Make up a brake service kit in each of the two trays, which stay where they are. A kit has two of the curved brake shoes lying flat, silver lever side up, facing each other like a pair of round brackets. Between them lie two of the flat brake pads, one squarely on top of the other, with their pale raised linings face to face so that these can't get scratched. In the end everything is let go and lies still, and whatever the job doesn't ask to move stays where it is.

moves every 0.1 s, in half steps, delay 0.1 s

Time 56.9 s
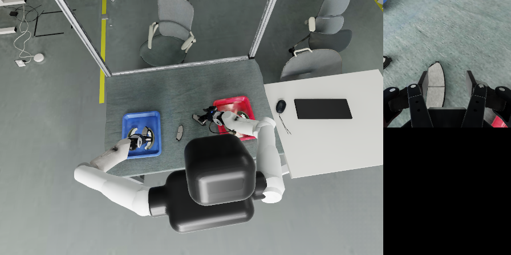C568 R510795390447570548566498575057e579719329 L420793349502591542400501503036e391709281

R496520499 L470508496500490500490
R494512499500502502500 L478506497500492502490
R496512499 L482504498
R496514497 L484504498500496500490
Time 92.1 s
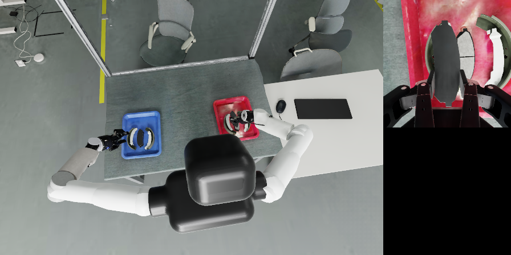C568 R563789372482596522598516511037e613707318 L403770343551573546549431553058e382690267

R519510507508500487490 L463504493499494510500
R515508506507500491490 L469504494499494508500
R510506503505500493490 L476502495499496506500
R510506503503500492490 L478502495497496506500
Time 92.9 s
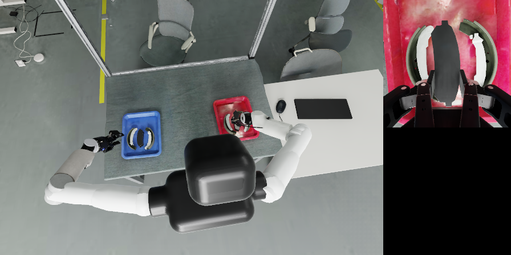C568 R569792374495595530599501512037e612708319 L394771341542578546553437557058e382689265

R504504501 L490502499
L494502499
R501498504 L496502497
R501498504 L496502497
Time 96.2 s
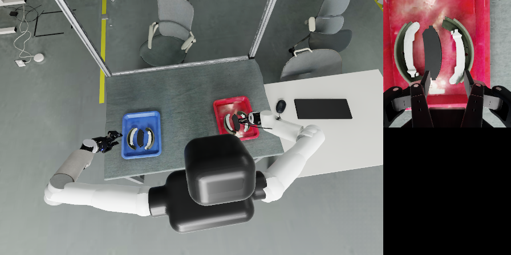C568 R581783370496595530599500513052e621700313 L392771340541579546554438557058e382688264

R576434488e548458444
R556458488
R537470493
R514484498
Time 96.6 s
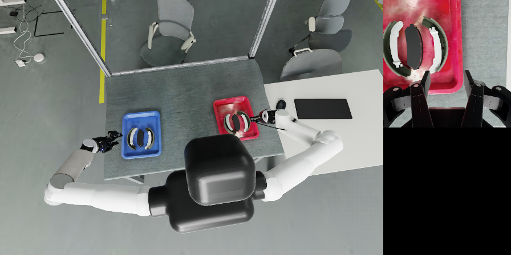C568 R593772368497595530599499513052e630693304 L392771340541579546554438557058e382688264

R506492501
hold
hold
hold
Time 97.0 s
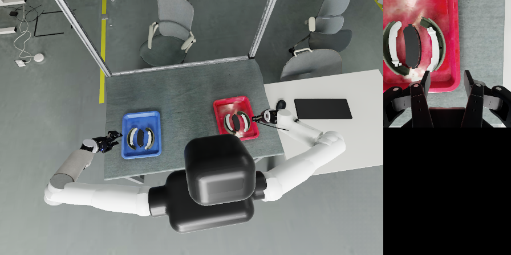C568 R594771368497595530599499512052e630692303 L392771340541579546554438557058e382688264

hold
hold
hold
hold
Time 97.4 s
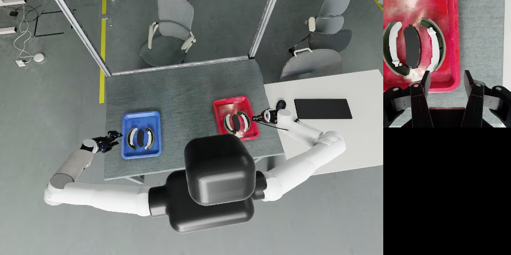C568 R594771368497595531599499512052e631692303 L392771340541579546554438557058e382688264

hold
hold
hold
hold
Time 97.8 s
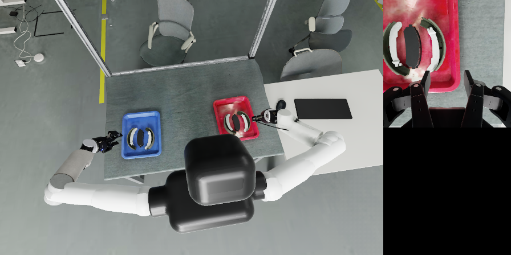C568 R594771368497595531599499512052e631692303 L392771340541579546554438557058e382688264

hold
hold
hold
hold
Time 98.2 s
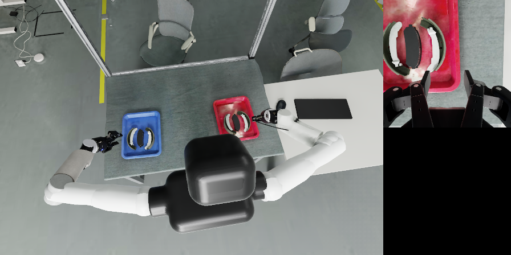C568 R594771368497595531599499512052e631692303 L392771340541579546554438557058e382688264

done
